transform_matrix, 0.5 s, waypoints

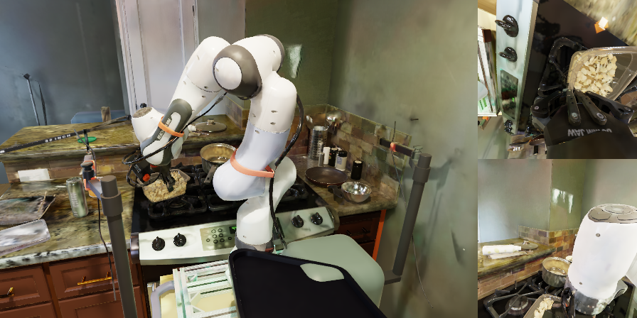R 330 236 107, 26 -21 -94, 92 36 17, 3. Camera -775 261 653, 90 -24 -37, -26 -97 0
matrix: -0.300 0.919 0.256 0.330 0.910 0.356 -0.211 0.236 -0.285 0.170 -0.943 0.107; gripper: 0.003

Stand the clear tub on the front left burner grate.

matrix: -0.270 0.926 0.265 0.329 0.915 0.332 -0.230 0.228 -0.301 0.181 -0.936 0.102; gripper: 0.000
